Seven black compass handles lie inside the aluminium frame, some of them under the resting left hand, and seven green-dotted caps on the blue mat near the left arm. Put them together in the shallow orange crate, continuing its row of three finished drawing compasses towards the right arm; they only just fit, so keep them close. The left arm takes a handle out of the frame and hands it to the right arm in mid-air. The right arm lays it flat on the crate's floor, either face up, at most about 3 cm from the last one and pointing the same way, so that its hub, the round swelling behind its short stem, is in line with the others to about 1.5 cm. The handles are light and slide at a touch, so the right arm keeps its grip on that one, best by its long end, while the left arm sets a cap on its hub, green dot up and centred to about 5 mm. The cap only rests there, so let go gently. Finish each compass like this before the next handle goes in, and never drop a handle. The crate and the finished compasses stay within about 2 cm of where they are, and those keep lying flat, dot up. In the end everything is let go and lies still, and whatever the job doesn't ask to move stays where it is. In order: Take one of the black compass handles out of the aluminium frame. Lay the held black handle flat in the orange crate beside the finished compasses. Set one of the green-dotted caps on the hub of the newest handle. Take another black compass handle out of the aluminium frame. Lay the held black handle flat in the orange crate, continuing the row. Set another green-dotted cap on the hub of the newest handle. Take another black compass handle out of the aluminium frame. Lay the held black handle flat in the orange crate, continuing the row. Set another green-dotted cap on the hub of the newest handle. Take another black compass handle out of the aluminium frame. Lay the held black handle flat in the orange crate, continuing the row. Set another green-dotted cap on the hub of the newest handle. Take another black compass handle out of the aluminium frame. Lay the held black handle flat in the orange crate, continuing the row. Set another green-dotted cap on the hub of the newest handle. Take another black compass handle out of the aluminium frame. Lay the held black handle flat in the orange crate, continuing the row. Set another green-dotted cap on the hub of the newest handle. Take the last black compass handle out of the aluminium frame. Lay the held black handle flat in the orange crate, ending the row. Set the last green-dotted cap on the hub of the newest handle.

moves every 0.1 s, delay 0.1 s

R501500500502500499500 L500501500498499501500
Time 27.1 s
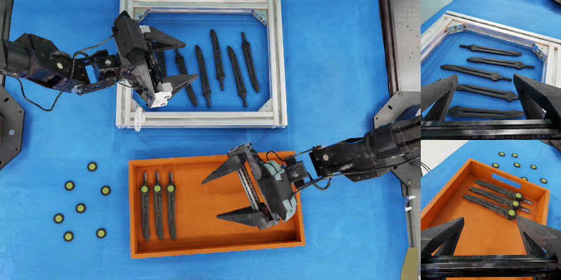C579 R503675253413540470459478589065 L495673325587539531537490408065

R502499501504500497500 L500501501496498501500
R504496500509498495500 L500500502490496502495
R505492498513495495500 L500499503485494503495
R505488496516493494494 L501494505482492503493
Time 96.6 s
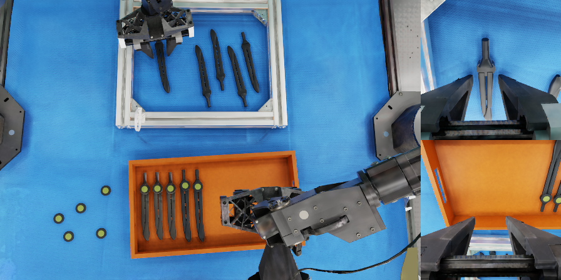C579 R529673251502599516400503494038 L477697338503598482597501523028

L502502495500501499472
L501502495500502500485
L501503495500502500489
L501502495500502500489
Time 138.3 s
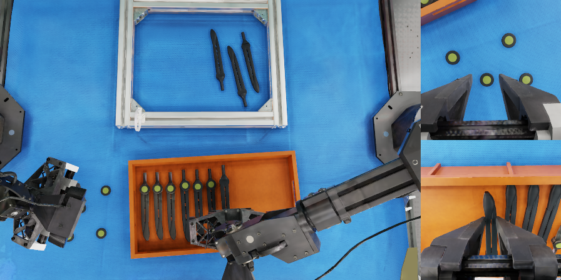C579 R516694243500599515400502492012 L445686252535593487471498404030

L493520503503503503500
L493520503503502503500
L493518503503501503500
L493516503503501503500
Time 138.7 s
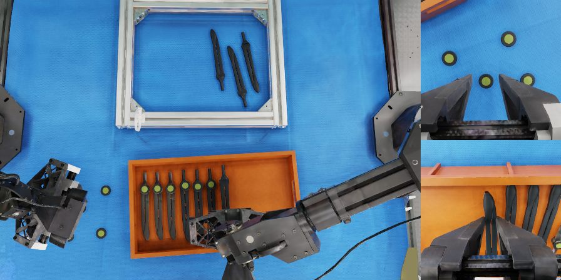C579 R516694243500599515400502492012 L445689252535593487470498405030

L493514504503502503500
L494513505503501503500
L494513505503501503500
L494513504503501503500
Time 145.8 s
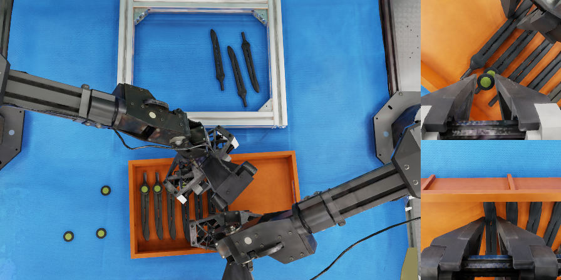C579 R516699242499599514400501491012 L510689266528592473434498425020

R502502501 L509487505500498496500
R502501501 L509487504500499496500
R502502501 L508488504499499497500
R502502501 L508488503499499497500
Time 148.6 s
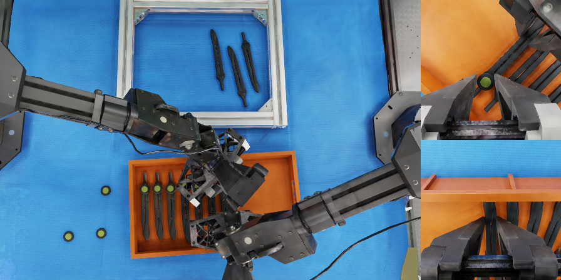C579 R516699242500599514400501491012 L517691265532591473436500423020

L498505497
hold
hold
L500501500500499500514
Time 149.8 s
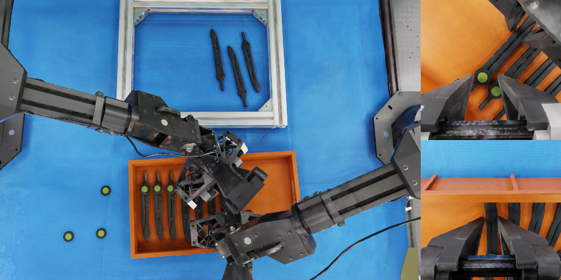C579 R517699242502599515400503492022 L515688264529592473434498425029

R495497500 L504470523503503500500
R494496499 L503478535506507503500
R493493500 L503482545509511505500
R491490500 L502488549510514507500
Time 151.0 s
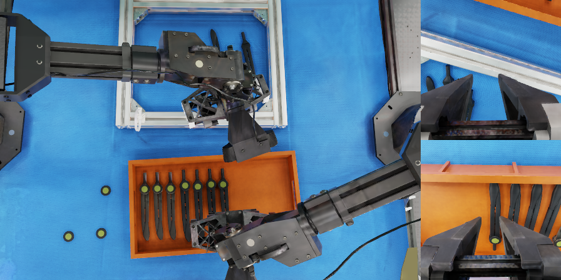C579 R518687244503599515401504491022 L515680300500600503406501466029

R515457521499502503500 L500497534510510503500
R510470515 L500497524507506502500
R517475513500501502517 L500498528507506501500
R526476513500501502517 L499501536509508501500
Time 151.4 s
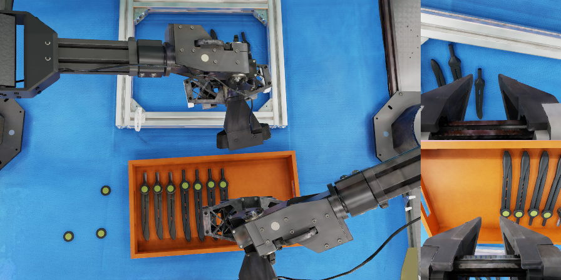C579 R524678248503599515400504492029 L514680307497599512403500478029

R522479510500501502509 L499501532507506501500
R520486506 L498504533505502501500
R521493502500501502500 L499507532
R519494500 L499508530502500500500
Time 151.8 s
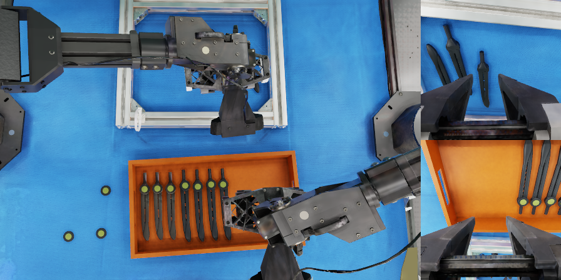C579 R532674251503599516400504494038 L514682316497598519401500484029

R511494500 L499504523
R507494501 L500504518
R505495501 L500506515
R504495501500501502500 L500507515
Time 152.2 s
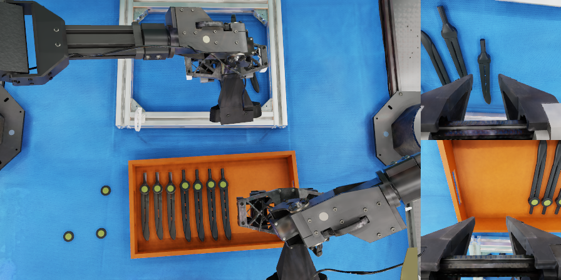C579 R536674251503599516400504494038 L514685321497598519401500484029

R503495500 L499505515
R503495500 L499504515
R502495501 L499503513
R501495501 L499504511
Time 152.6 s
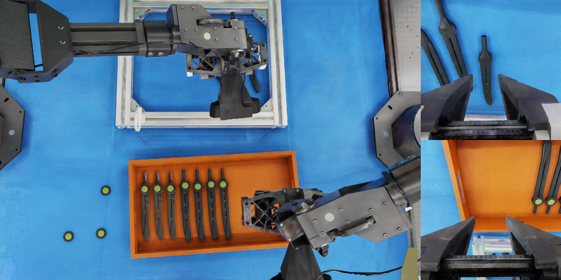C579 R538674251503599516400504495038 L514687324497598520401500484029

R500495501 L498505509
R499495500 L498504507
R498496500 L497503507
R498496500 L496503507
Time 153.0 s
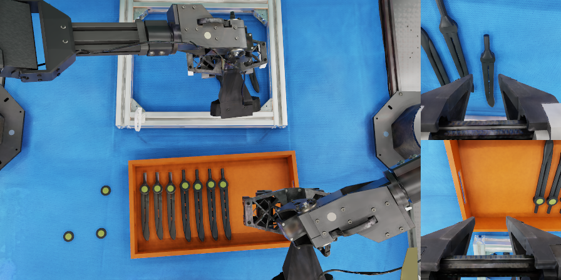C579 R538673251502599516400503495038 L515689324498598520401501484029

R499497501 L496502506
R500498501 L496501507
L496500507
L496500507
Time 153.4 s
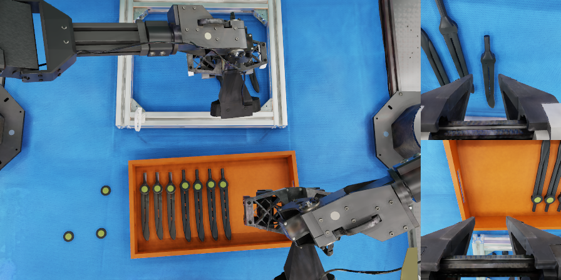C579 R538672251501599516400502495038 L515689325498598520401501484029

L496500505
L498499503
hold
hold
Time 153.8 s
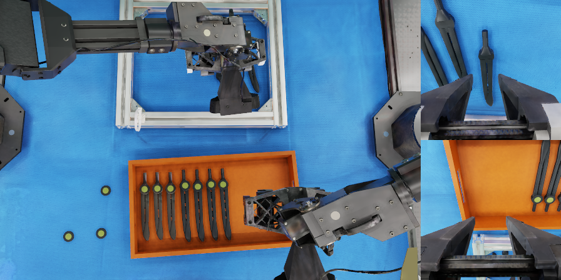C579 R538672251501599516400502495038 L514689326497598520401501483029

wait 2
L498505506
L497512510499499499500
L498516509
L498519506
L499517501
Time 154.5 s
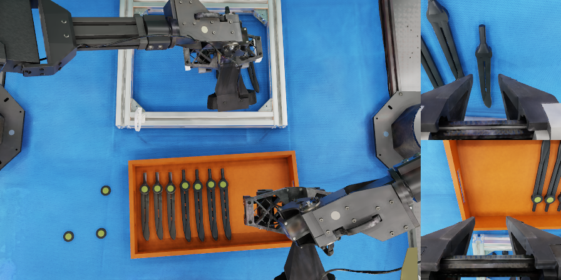C579 R538672251501599516400502495038 L513692329498598520402501483029

L500513499
L500508498
L500507498
L500505499
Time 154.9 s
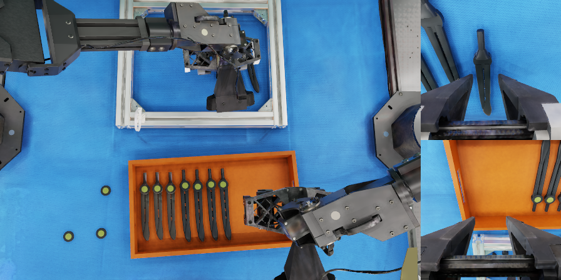C579 R538672251501599516400502495038 L513696329498598520401501483029

L500505498
L500505499
L500506499
L500505498
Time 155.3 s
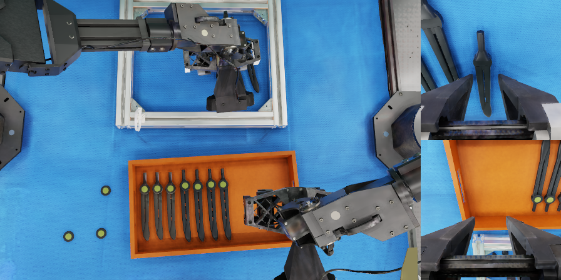C579 R538672251501599516400502495038 L513696329498598520401501483029

L500504498
L500504498500499501471
L500503498500499501471
L501503498500500500485
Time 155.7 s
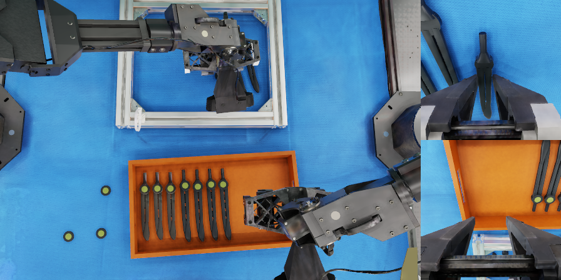C579 R538672251501599516400502495038 L513697329498598520401501483013

L501502499500500500489
L501502499500500500489
L500502499500500500489
L500494500
L500486499
L501471499
L502457499500499499490
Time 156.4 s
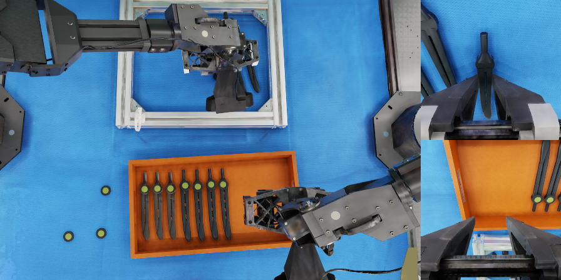C579 R538672251501599516400502495038 L511696329495598519402498482012

L504447499501499497490
L505441495501494496490
L504442490501490496490
L503454490501492497490
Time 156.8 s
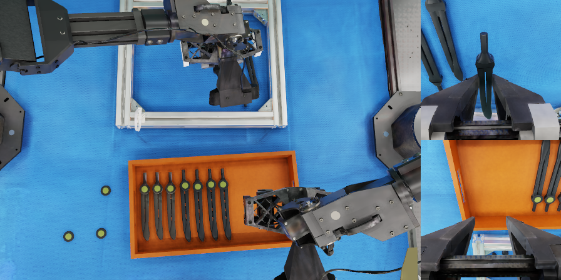C579 R538672251501599516400502495038 L511683328492598519403497474012

L503465487501489496490
L502473486501483496490
L502478483501479496490
L502480483501479496490
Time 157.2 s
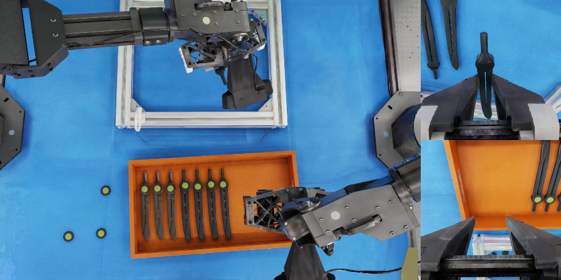C579 R538672251501599516400502495038 L511678325489598518411498455012

L501483482500479497490
L501483482500479497490
L501485482501479497490
L501486483501479497490
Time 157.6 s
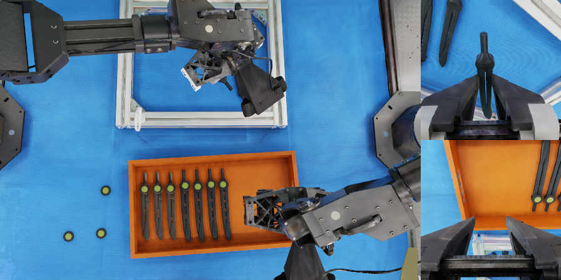C579 R538672251501599516400502495038 L510677320485598515427499431012

L500488482500479497490
L500488482500479497490
L500488482500479497490
L500488481500479498490
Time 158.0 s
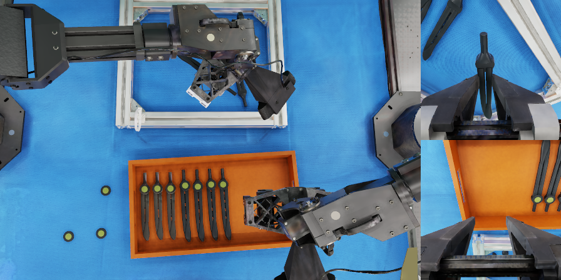C579 R538672251501599516400502495038 L509677315482598511450500414012

L500488482500479497490
L500488482501479497490
L500488482501479497490
L499489481500479498490
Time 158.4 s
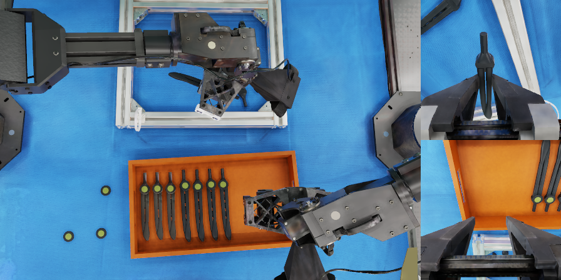C579 R538672251501599516400502495038 L508677310480598506477501403012

L498488481500479498490
L498488482500479497490
L497488482500479497490
L498487482500479497490
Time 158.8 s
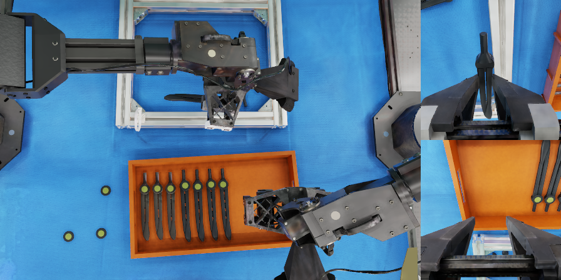C579 R538672251501599516400502495038 L507677305478598500506501400012

L498486482500479497490
L498487482500479498490
L498487482500479497490
L498487481500479497490
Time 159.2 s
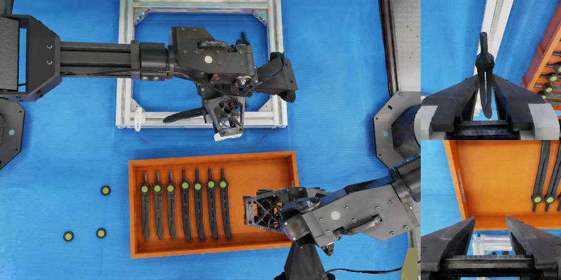C579 R538672251501599516400502495038 L505677299479598494534502406012

L498487481500479497490
L498487482501479497490
L498488482501479497490
L498488482500479497490
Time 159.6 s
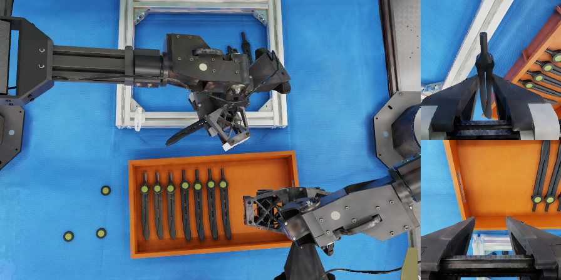C579 R538672251501599516400502495038 L504677294482598490559503420012

R498500500 L499488482500479497490
R496500501 L498488482500479497490
R485499502 L498489482500479497490
R475498504 L498488482500479497490
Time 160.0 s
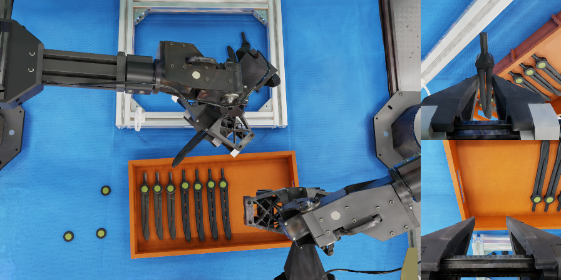C579 R536672251500599516400501494038 L502676288486598486580503440012

R466500508 L497490482500479498490
R461499510 L497490482500479497490
R458499510 L497490482501479497490
R459499509 L497489482500479497490
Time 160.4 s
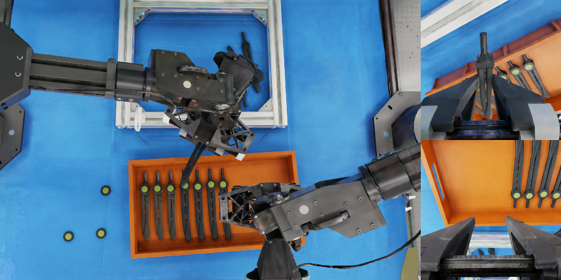C579 R524671253501599516400501494038 L501676282491598483594503465012

R459499509 L498490484500479498490
R460498508 L497491486500480498490
R472499506 L498491490500487498490
R476499506 L499490493500487498490
